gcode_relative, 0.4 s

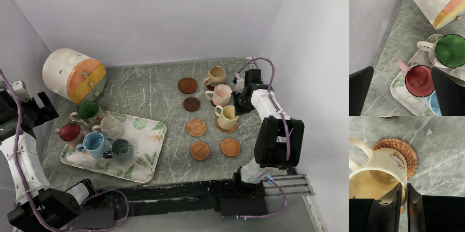R 327 -350 98, 39 4 -92, 8 -100 0, 6. L 283 455 258, 75 30 -59, 37 -93 0, 91. Camera -140 -40 909, 50 -2 -87, -7 -100 -2

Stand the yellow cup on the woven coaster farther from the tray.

T1 G91 G1 X-0.2 Y0.1 Z-11.3 A0.0 B0.0 C0.0 S0.0
T2 G91 G1 X0.0 Y0.0 Z0.0 A0.0 B0.0 C0.0 S91.3
